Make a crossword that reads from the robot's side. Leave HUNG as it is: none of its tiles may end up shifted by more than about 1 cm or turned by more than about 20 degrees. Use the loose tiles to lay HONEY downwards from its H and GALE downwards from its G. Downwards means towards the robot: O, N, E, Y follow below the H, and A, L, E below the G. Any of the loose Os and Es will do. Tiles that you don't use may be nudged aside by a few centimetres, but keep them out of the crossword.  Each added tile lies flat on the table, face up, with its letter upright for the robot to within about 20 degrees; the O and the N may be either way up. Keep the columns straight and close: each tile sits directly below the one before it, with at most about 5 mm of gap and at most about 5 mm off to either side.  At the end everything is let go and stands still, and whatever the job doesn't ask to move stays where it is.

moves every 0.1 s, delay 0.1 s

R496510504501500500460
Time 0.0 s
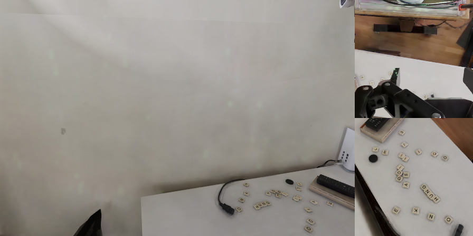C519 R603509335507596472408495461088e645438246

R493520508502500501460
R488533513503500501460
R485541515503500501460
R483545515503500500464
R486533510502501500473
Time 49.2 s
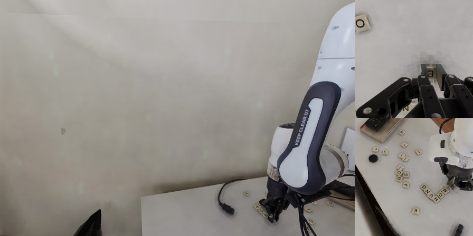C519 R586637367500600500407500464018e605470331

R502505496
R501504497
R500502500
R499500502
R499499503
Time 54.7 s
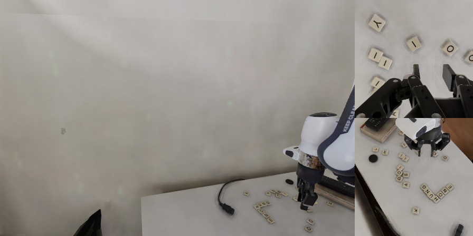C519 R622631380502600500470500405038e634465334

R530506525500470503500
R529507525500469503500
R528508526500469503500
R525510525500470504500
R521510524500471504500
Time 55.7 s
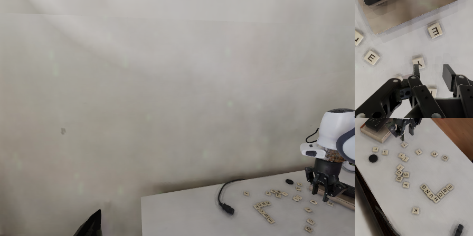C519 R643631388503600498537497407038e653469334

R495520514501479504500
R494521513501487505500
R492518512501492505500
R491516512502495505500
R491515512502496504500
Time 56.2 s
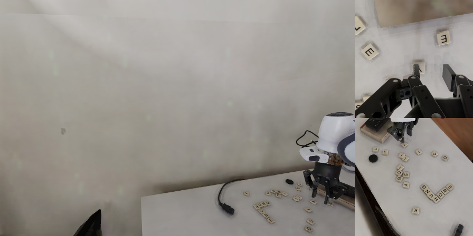C519 R643634388503600498549496413038e655472336

R491515512502497504500
R491515512502497504500
R492514512502498504500
R492513512502498504500
R492512512502498504500
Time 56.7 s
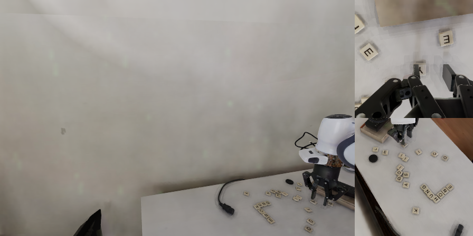C519 R643636388503600497549496413038e656473336

R492512512503498504500
R492511511503498504500
R492511511503498504500
R492510511503498504500
R492510512503498504500
R493509510502498504500
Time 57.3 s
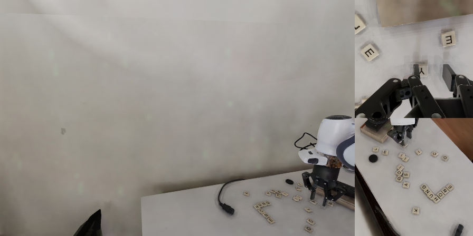C519 R643637389502600498550498413038e656474337

R495507507501498503500
R497504504
R498501502
R499498501
R499498499
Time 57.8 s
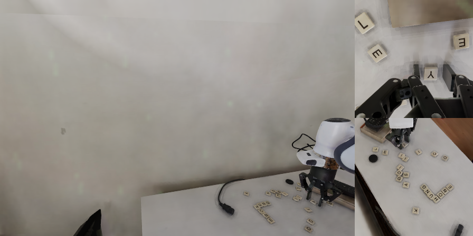C519 R641639392499600500552500414038e657477338

R499498498
R499499498
R499499498
R499499497
R500499497
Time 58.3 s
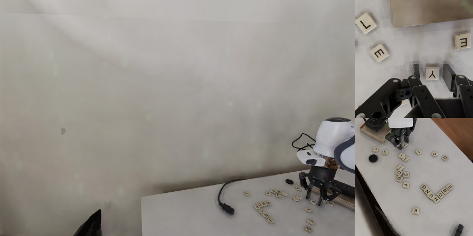C519 R641639392499600500551500414038e658477338

R501499497
R501499497
R501499497
R501499497
R501499498
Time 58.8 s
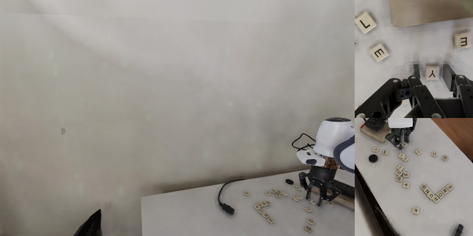C519 R641639392499600500551500414038e658477338

R501499498
hold
hold
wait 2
R501498500500500499462
R501498500500500499462
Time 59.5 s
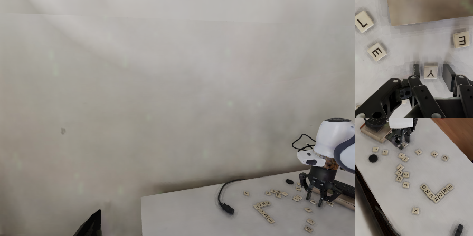C519 R641639391499600499551500414030e658477338

R501498500500500499465
R500499500500500499475
R500499500500500500483
R500499500500500500483
R500499500500500500483
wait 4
R500490499
R500481497
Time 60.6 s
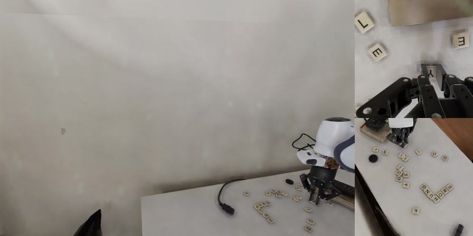C519 R641638391499600499551500414018e657475337

R494477494500508500490
R489477491500517500490
R479484485500524500490
R471490481500527500490
R465496480501528499490
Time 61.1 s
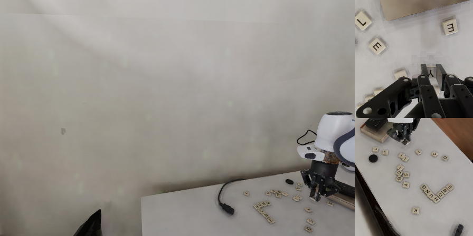C519 R637632387499600498535498406018e653471335

R463498481502529499490
R464498482502530500490
R465498483502530500490
R466497484502531500490
R467498484503531500490
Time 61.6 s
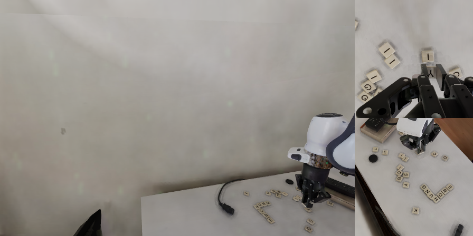C519 R622633379500600497501497400018e640467336

R467498484503530500490
R467498484503530500490
R466498484502530500490
R466497485502530500490
R466497485502530500490
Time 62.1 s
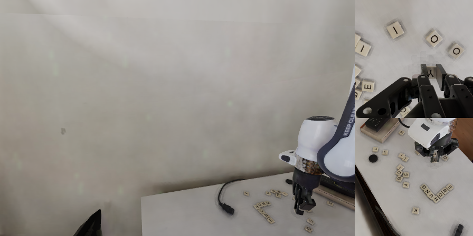C519 R609633371500600498465498406018e626466334

R467497485503530500490
R467498485503530500490
R467498485503530500490
R469498487502530500490
R472498489502530500490
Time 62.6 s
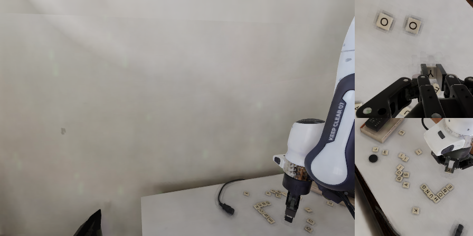C519 R594632362500600498432498427018e614465330

R479500494502530500490
R485502497503530500490
R491506500503530500490
R494509502503530500490
R497513504502521500490
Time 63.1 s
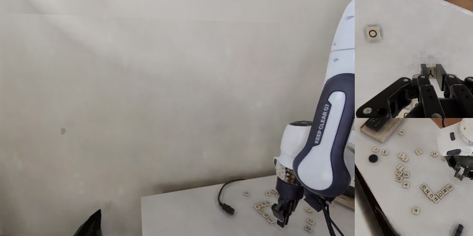C519 R589632359500600498412499453018e608465328

R498517506502513500490
R499516507502507500490
R498517509502505500490
R497517510502503500490
R496517512503503500490
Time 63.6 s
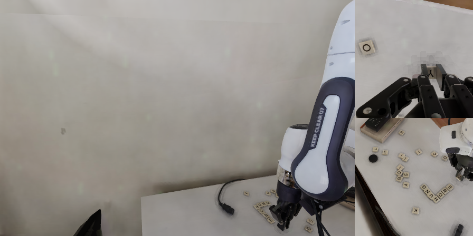C519 R590634358500600498408500461018e606466329

R496516514503503501490
R496514514503503501490
R495513515502502500490
R495511516502502500490
R495510516
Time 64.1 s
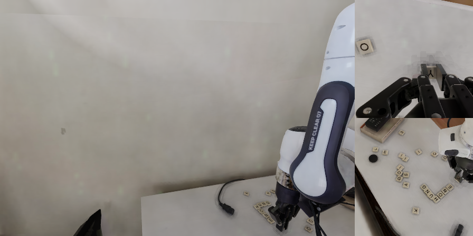C519 R589636359500600499408500461018e606468330

R496510514
R497510513
R498511511
R498511510
R498511509
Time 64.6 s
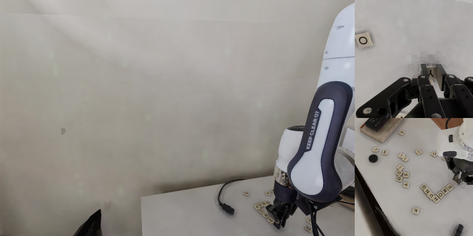C519 R588636361500600500408500461018e605468330

R499510509
R499510509
R499509508
R498507505
R498504502
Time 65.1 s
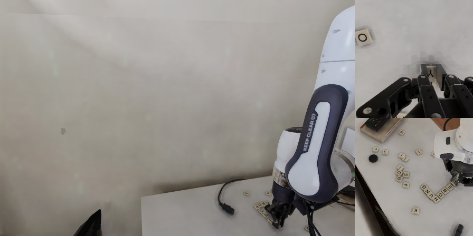C519 R588638363500600500407500463018e605470331

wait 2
R501498500
R501498500
R501498500
R501498499
R500498499
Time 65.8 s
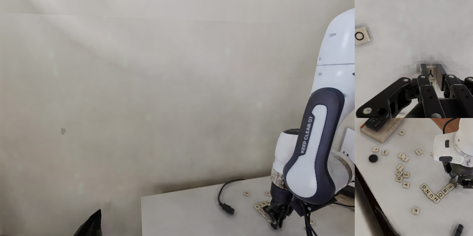C519 R588639363500600500407500463018e604471332

R500498499
R500498499
R501498499
R501498499
R501498499
R501498499
R501498499
R501498499
R501498499
R501498499
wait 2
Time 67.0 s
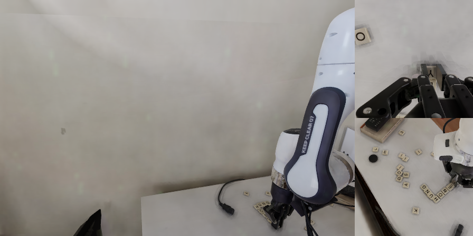C519 R588639363500600500407500463018e604471331

hold
hold
hold
R499500500500500501514
R499499500500500500513
R499498500500500500513
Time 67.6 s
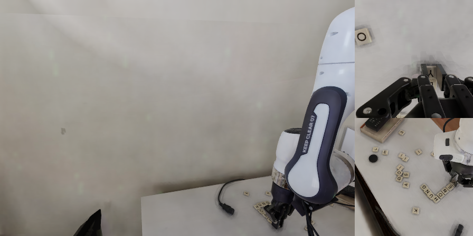C519 R588638363500600500407500463028e605470331

R498498500
R499490498
R500483496
R502480504499507500500
R505479513499515500500
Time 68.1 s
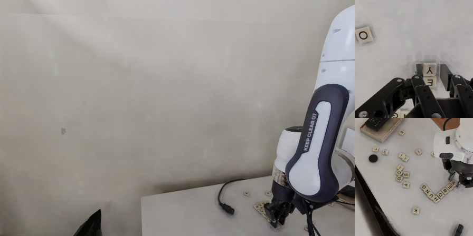C519 R588636364500600502407500464031e606469330

R509485526498520500500
R512491536498522500500
R509497534498518500500
R507501538498518500500
R506504540497519500500
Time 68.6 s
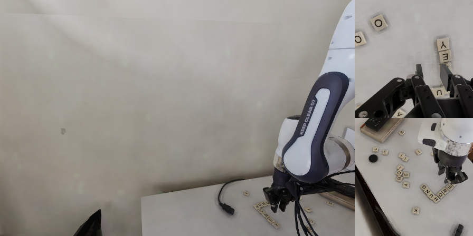C519 R594630376500600503401500488031e611465330

R504506535497517500500
R506508539497518500500
R508511542498519500500
R507513537498517500500
R506514538498518500500
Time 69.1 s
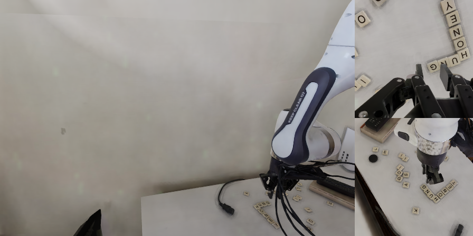C519 R597628389500600503400500508031e613467332

R505514535497519500500
R503514530497517500500
R502515526497519500500
R501517522497521500500
R499520517497523500500
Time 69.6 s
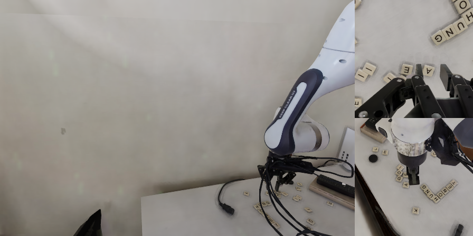C519 R600629399500600502405499530031e613470335

R498522513498525500500
R496524508498518500500
R494524505498511500500
R494520504498505500500
R495518504498503499500
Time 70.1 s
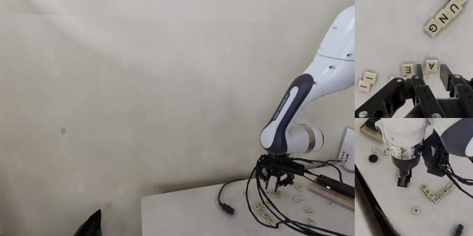C519 R601633401500600501412499548031e612474337

R495517504
R495517504
R495517503
R496516503
R496515503
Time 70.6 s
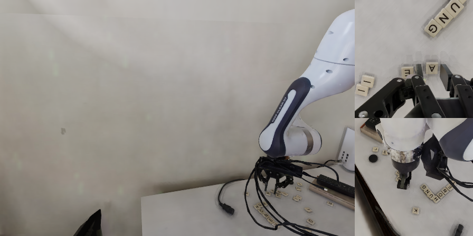C519 R601635401500600501413500549031e611476338

R496514503
R496514504
R496513504
R495512504
R496512503
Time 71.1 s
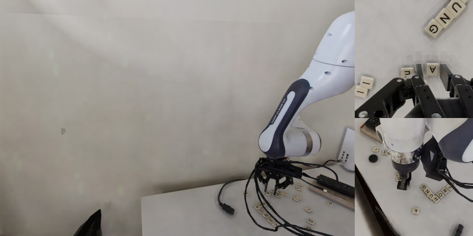C519 R601636401500600501413500549031e611477338

R496511503
R496511502
R497508501
R499504501
hold
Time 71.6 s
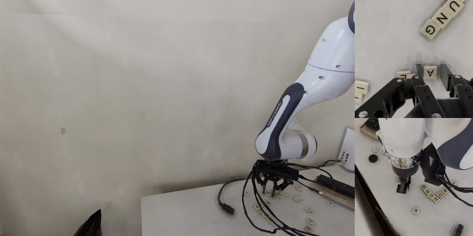C519 R599639402501600500414501550031e609479339

R501498500
R501498499
R501499498
R500499498
R500499498
R500499498
R500499498
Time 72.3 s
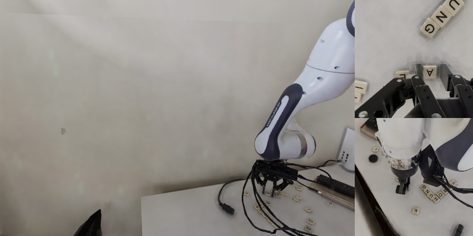C519 R599639402501600500414501550031e609480339

R500499498
R500499498
R500499498
R500499498
R500499498
R500498499
R500498499
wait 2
R500498500
R500498500501500501469
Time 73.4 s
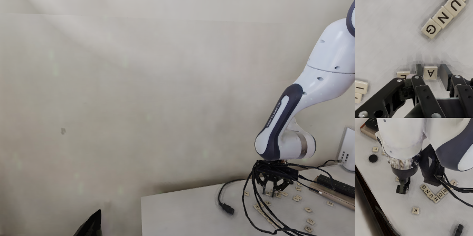C519 R600639402501600500413501550029e609480339

R500498500501500501469
R500498500501500501473
R500499500501500500482
R499500501501500500483
R499500501501500500483
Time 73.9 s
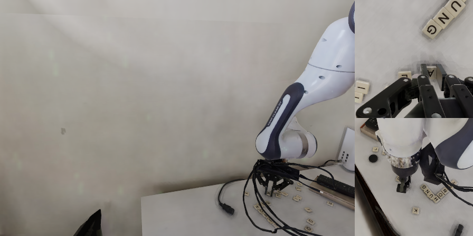C519 R600639402500600500413500550018e610479339

hold
hold
hold
hold
R500491499
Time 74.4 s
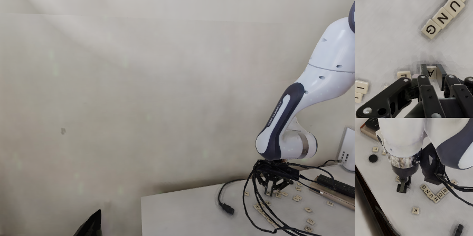C519 R600638402500600500413500550018e610478338

R501482497
R500478493500493500490
R499477488500485500490
R498483480499479499490
R497490473499476499490
R497495470499475499490
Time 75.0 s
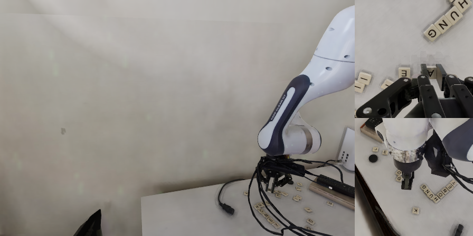C519 R598632398499600501406499535018e611473336

R498498469500474499490
R498498470500474499490
R498498471500474499490
R498497473500474500490
R498496476500474500490
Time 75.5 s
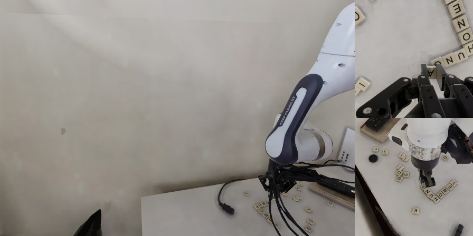C519 R596633386500600500400500504018e611470334

R500498482500474500490
R501500488500475500490
R501503493500475500490
R501506496501475500490
R501509500501482500490
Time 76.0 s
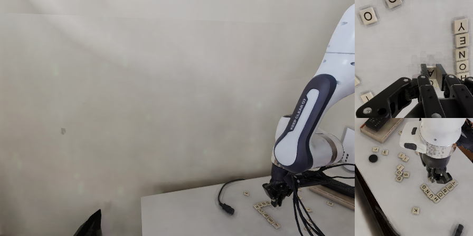C519 R596633381500600500404500472018e613469333

R500513502500489500490
R500512503500494500490
R499514504500496500490
R499515506
R499515508
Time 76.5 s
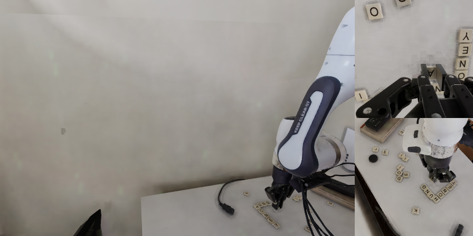C519 R596635379499600500407499464018e613470334

R499515510
R498513512
R497511513
R497510513
R497510513
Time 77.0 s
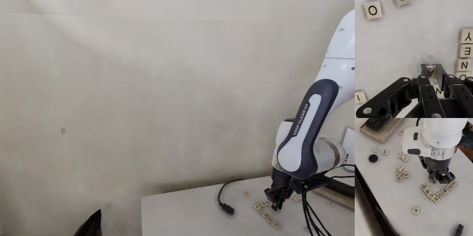C519 R596636380499600500407499464018e613471335

R497510512
R498510512
R498509510
R499509509
R499509508
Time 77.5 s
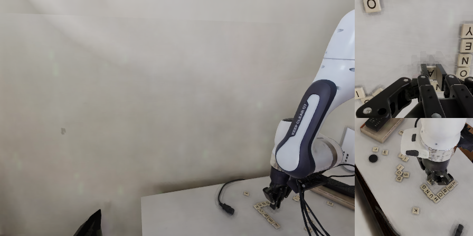C519 R595636381499600501407499464018e613472336

R499509507
R500509507
R500509506
R500507504
R500504502
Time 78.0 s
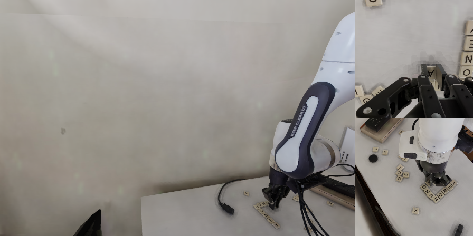C519 R595639383499600501407499462018e613473337

hold
R499498499
R499498499
R499498498
R500498498
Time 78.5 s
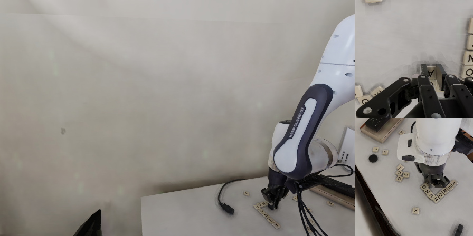C519 R595639384499600500407499462018e613474337

R500498499
R501498499
R501498499
R501498499
R501498499
R501498499
R501498499
R501498499
R501498499
R501498499
R501498499
R501498498
R501499498
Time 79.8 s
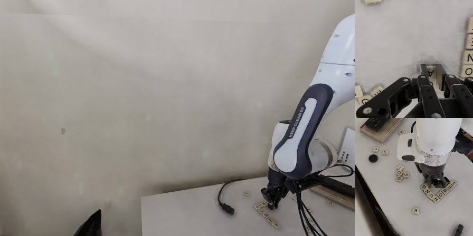C519 R595639384499600500407499463018e613474337

hold
hold
hold
hold
hold
R500499501500500500514
